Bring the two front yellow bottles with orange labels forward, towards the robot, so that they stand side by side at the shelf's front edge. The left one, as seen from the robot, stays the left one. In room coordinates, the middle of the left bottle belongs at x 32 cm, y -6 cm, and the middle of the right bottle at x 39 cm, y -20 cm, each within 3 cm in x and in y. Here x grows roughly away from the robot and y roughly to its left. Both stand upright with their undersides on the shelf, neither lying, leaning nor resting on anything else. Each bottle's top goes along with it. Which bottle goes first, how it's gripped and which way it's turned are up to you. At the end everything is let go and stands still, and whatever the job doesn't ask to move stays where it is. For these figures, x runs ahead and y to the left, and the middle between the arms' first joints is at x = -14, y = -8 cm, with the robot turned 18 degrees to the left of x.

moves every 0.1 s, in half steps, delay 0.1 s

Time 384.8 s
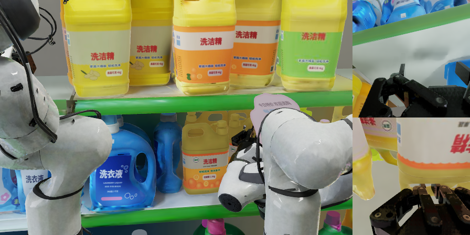C517 R569611596533467588407504536018e641587481 L389569548500589545400498505087e429515406

R504500500
hold
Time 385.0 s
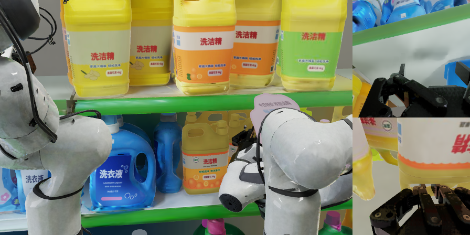C517 R569611596533467588407503536018e641587480 L389569548500589545400498505087e429515406

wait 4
R502500500500500500521
R500500500500500500521
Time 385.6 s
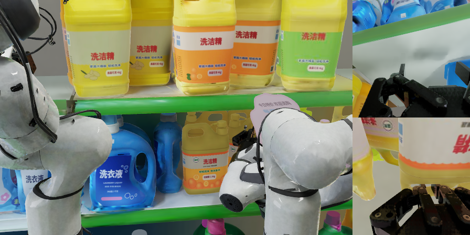C517 R570611596533467588407503536020e642587480 L389569548500589545400498505087e429515406

R500500500498500498519
R498500500498500498514
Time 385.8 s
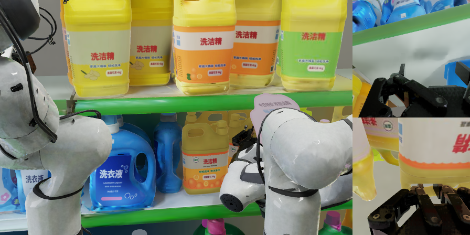C517 R570611596533467588407503536025e642587480 L389569548500589545400498505087e429515406

R498500500500500498514
R498500500500500500514
